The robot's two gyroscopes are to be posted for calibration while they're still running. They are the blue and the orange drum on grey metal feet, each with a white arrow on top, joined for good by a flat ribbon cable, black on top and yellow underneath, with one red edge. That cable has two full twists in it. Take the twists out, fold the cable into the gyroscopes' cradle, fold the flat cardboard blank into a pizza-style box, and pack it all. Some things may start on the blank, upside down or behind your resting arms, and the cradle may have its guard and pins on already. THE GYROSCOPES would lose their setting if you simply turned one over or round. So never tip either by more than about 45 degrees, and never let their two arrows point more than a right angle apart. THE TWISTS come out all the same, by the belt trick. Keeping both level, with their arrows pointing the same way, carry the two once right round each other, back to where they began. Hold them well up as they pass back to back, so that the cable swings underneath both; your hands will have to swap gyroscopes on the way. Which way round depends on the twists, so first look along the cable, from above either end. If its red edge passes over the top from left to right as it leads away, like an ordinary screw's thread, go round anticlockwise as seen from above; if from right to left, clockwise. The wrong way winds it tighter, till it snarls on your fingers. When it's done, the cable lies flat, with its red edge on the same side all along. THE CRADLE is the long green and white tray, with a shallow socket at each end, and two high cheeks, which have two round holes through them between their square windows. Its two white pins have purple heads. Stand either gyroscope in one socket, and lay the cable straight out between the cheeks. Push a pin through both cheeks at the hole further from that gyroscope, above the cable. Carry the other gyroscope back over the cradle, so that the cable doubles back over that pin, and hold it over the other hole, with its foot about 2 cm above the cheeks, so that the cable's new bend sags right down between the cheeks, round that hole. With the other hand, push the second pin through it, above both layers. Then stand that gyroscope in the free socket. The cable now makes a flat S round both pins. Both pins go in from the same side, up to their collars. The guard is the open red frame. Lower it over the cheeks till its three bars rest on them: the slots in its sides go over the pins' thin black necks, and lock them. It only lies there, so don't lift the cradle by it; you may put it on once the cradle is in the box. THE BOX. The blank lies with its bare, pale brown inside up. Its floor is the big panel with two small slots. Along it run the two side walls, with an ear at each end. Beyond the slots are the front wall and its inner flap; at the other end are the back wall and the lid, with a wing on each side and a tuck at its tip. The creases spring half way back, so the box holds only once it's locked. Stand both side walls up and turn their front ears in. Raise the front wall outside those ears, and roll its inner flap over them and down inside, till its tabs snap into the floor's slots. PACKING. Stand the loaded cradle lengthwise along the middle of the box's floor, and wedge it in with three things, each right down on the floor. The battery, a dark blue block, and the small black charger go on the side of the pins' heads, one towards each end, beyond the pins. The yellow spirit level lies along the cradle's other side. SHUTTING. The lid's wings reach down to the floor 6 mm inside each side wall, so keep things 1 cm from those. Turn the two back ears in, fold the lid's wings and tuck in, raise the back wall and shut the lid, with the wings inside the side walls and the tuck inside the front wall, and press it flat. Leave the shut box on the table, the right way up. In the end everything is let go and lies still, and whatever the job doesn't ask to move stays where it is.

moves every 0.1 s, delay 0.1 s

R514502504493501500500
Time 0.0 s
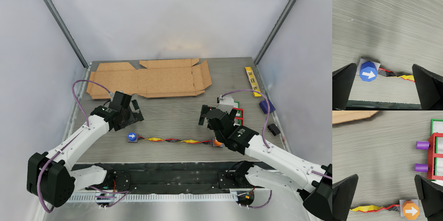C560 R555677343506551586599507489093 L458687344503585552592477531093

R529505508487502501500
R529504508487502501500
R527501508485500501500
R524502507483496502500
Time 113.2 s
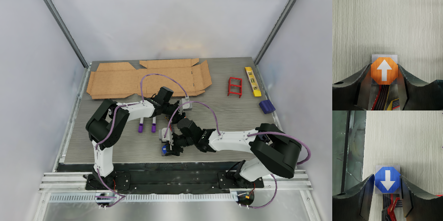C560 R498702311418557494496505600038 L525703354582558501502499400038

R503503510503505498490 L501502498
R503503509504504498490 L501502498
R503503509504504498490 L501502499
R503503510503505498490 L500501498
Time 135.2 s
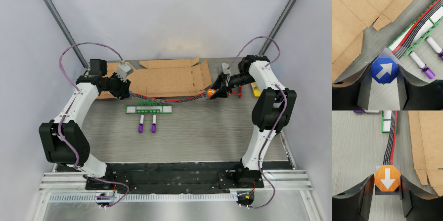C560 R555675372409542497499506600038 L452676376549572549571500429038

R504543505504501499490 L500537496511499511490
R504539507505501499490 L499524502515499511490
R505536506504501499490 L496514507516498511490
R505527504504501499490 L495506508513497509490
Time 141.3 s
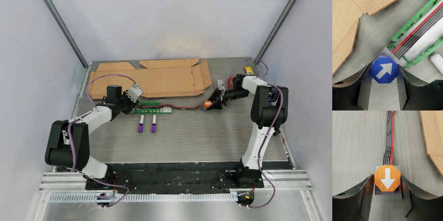C560 R556697373409542500501502600038 L451699374532571563569528434038

L500507499
hold
hold
L501501499
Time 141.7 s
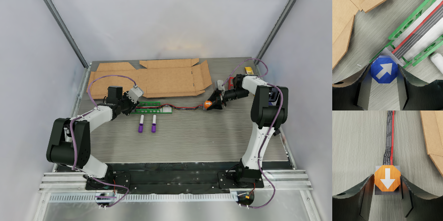C560 R556697372410543500501502600038 L451700374531572562569527433038

L502501498
L503501497
L504501496
L505501495
L506501495
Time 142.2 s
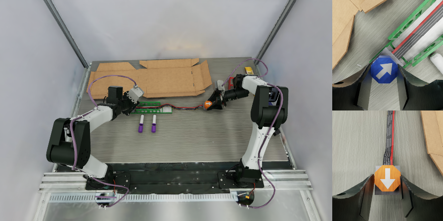C560 R556698372410543500501502600038 L452700374532572562569528433038

L504501494
L503502494
L502501494
L502501494
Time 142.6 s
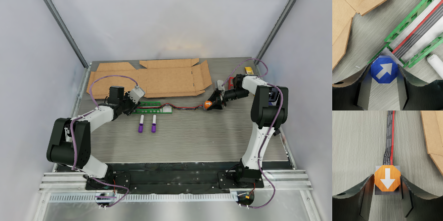C560 R556698372410543500501502600038 L453700374531572562568528433038

L502501494
L502501494
L502502494
L502502494
L502502494
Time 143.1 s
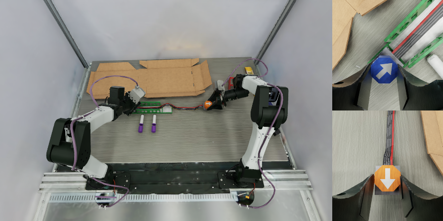C560 R556698372410543500501502600038 L453700374531571563568529433038

L502502494
L502502494
L502502495
L502502495
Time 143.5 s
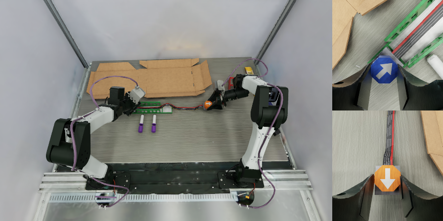C560 R557698372410543500501502600038 L453700373531571563569529434038

L502502496
L502501496
L502502496
L501502496
L502502496
L502502496
L502502495
L502502496
L502502496
L501501496
L501501496
L501502496
L501502496
L502501496
L502501495
L503502495
L504502495
L504502495
L503502495
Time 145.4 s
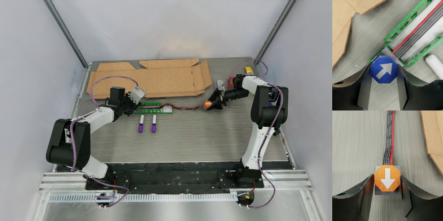C560 R557698372410543500501502600038 L453700373531571563569529434038

L503502495
L502502496
L502501496
L502502496
L502502496
L502501496
L502502496
L502501496
L502502496
L502502496
L502502496
L502501496
L502501496
L502502496
L502502496
L502502496
L501501496
L501501496
L501501497
L501501497
L501502497
L501501497
L501501497
L501501497
L501502497499500499514
L501501497
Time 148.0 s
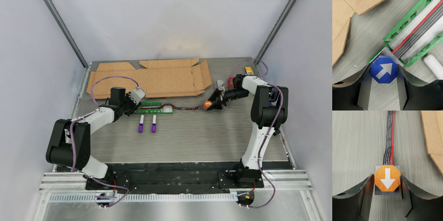C560 R557698372410543500501502600038 L454700373531571563569529434038

L501501497
L500501499499501500490
L500501499499501500489
L500501499499501500491
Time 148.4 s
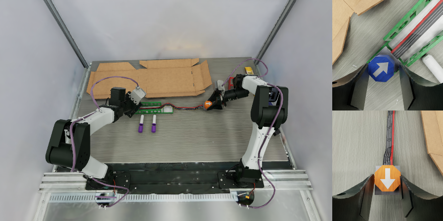C560 R557698372410543500501502600038 L454700373531571563569529434041

L500503498
L500503498
L500503498
L500503498498501500538
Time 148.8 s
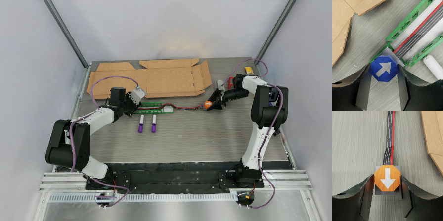C560 R557698372410543500501502600038 L454700373531571563570529434040

L500503498498501500538
L499503498499501500527
L499503499
L496502501
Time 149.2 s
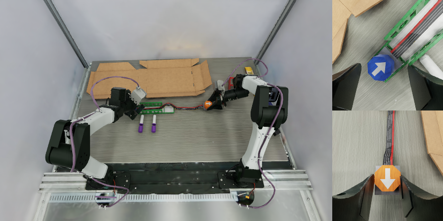C560 R557698372410543500501502600038 L455700372533571562569527432078

L496501501
L495501501
L495501502
L495501502
L495501502
L495501502
L495501502
L495501502
L495501501
L495501502
L496501501
L496501501
L497501501
L497501501
L497501501
L496501501
L496501501
L497501501
L497501501
L497501501
L497501501
L497501501
L497501501
L497501501
L497501501
L498501501
L498501501
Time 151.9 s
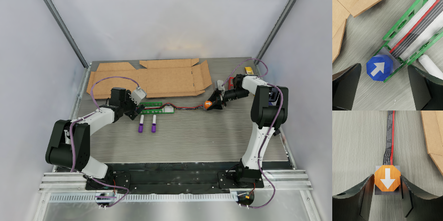C560 R557698372410543500501502600038 L455700372533571562568527432078

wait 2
L498479497
L497458493
L507449483
L518443480503499500500
